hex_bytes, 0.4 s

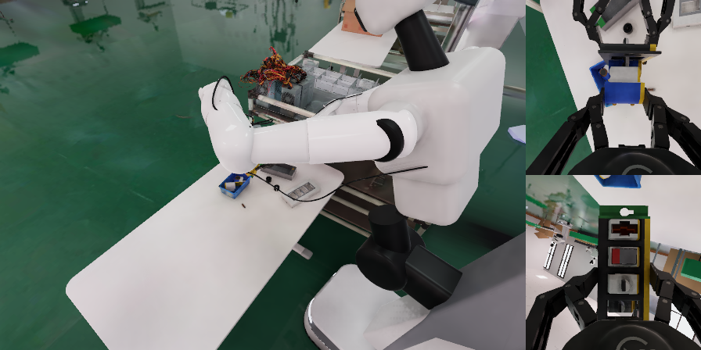R -37 785 847, -85 38 -37, 49 31 -82, 64. L -78 732 805, 11 91 41, 51 30 -81, 48. Camera 997, 0 71 70, 100 0 0

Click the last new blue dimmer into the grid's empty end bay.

80080080080080080080C8648088237FF7FF800ABD
